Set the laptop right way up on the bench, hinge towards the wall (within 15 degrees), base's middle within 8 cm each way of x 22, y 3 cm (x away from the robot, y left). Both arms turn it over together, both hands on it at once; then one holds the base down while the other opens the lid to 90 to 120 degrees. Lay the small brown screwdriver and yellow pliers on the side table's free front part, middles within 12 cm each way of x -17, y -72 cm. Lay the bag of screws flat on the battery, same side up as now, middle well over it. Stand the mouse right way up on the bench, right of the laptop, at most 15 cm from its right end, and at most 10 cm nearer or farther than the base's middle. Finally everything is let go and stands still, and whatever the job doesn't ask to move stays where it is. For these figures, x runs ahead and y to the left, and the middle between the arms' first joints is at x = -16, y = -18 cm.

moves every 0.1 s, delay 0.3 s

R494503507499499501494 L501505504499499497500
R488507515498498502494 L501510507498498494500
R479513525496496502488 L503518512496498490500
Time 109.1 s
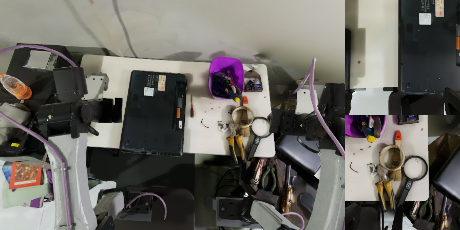C571 R582653301502590543600501494090 L445653309503590544600499495090

R472515532495495503491 L503524515494496486500
R463517537495495502484 L504529518493495482500
R457517540496496502488 L505530519493494479500
R447521539496496502481 L505532519493493477500
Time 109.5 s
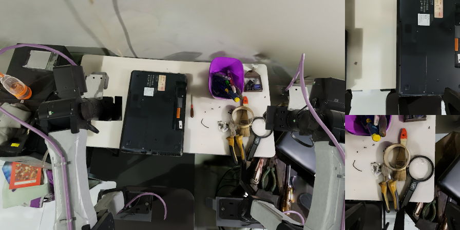C571 R578657304499592539600503498078 L445655311507591542600494496090

R442525538495496502487 L506532519493492475500
R434530533495496501480 L506532519493491474500
R430533530495496500486 L506531518493491472500
R426535521495497498480 L505530516493490472500
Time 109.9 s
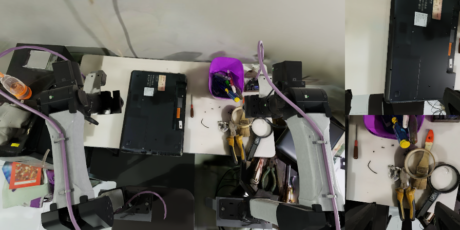C571 R561666315493595529600505507055 L444666317521591535597476504090

R424536517496497498487 L504528514494490472500
R426536508496497497482 L504526512494490472500
R428537502497498497488 L504523511495490472500
R436534497498499496487 L504520509495490474500
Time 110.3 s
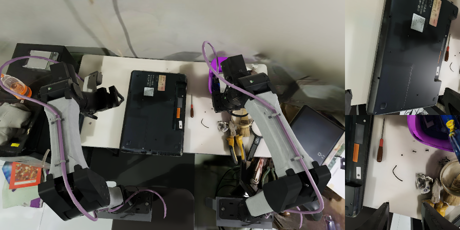C571 R540678321491598520599506516032 L443676322537587532589457515090

R441532493498499496493 L503517507495490476500
R452527493499499497490 L504512505496492479500
R460523493500500497494 L503510503497493481500
R478513497 L505505501497495485500
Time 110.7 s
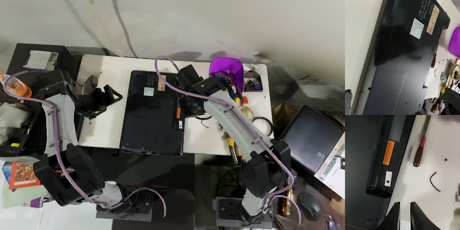C571 R513693319494599513597503524008 L441686326554577533573437528090

R490504501501502498500 L506502499497497489500
R498498504502502499500 L506500498498498492500
R500497504 L506500497498499494500
R501499503 L505500496497499494500
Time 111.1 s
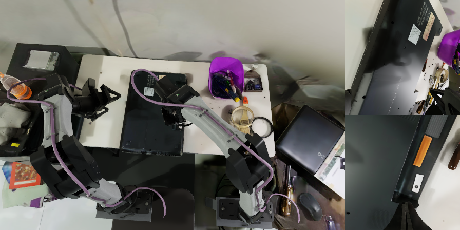C571 R501701316496599510596501527000 L440689328561571536563429532090

R501499502 L505500495497499494500
R501499502 L505501495497499495500
L503502495497500496500
R501501500 L502502497498500498500
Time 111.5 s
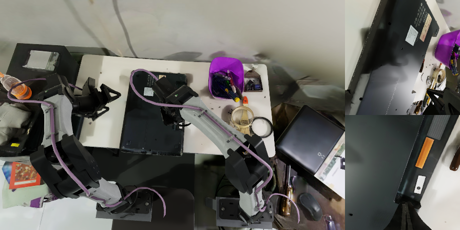C571 R500700316496599512596501526000 L441689328563569537561427532090

R502503498
R502502498
R501501498
R501501498
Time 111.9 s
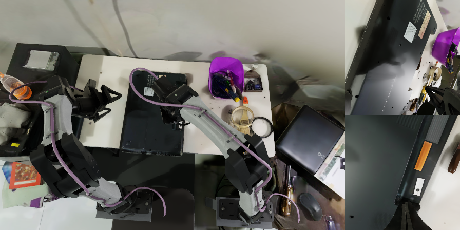C571 R500700317496599513597501526000 L442689327565567536558426534090

hold
R504514496490499497500
R506527492481498495500
R507537489478498495500
R509538484478497496500
R506529481485497498500
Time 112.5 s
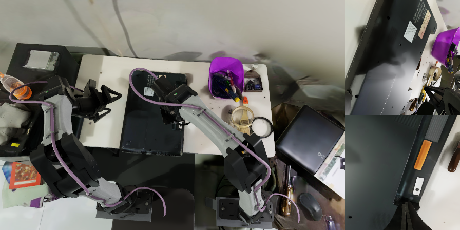C571 R500700317497599512597500526000 L442689327565567535557426534090

R499521486492497501500
R496511486496498503500
R497508484497498503500
R497503472492498502500
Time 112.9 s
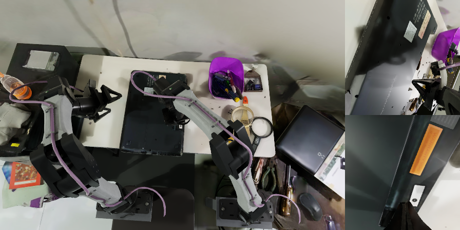C571 R503714315505600492597497526000 L442689327565567535557426534090

R496499461488498502500
R496496451486498501500
R497496442483498500500
R498496444484499500500
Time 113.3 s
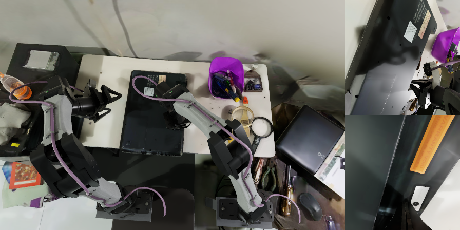C571 R504718312507599489597496526000 L442689327565567535557426534090

R498496445485499500500
R498496447486499500500
R498497450487499500500
R498497461489500501500
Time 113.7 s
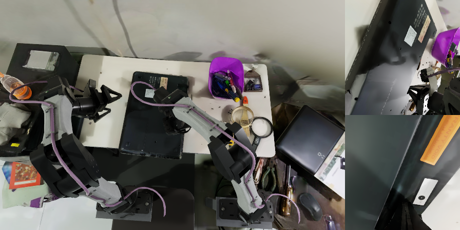C571 R504718306507599486596497527000 L442689327565567535557426534090

R498497470491500501500
R496496494499500503500
R494495515506500504500
R494485519506500504500
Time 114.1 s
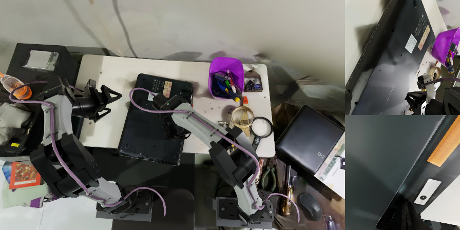C571 R504717300507598484596497528000 L442689327565567535557426534090

R495475522505500504500
R497463516503500503500
R503457505
R502468492502488499514
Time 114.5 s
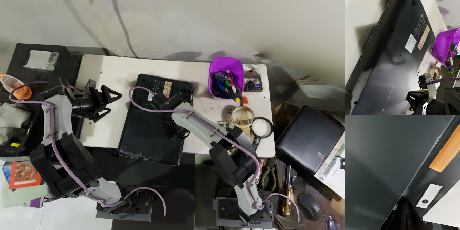C571 R503717301506599486596498527000 L442689327565567535557426534090

R497478485506477500509
R492482479514462501517
R482479477520451504510
R476474479528440505523
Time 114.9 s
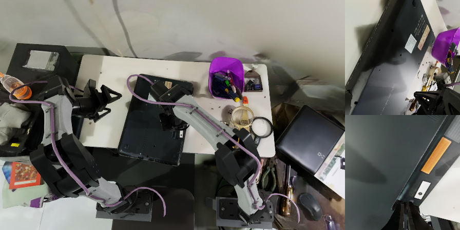C571 R500706307502600492596500529007 L442689327565567535557426534090

R472472484533435506516
R474473483537432503525
R474472482540431501517
R476471482542433499525
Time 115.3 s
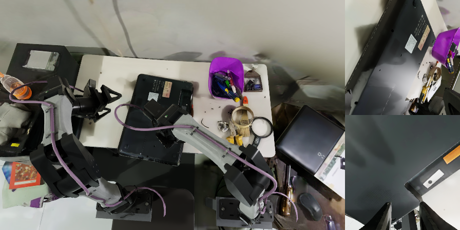C571 R498703296502600508572493569032 L442689327565567535558426534090

R478470482543436499517
R482470485542444498522
R485470486541450498513
R486472489537460499514
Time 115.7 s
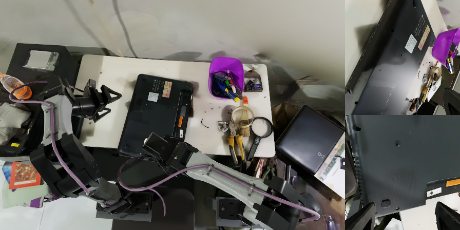C571 R495700286489594532520470593060 L442689327565567535558426534090

R489474491533468500508
R489477498523479502505
R490481502515488503500
R490483505509494504500
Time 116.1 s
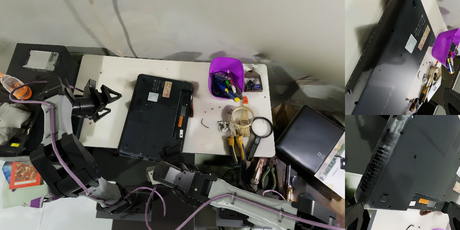C571 R494696277468578553467438571087 L442689327565567535558426534090

R492487503506497505500
R494489501504498505500
R494490501503498505500
R496492500503498504500
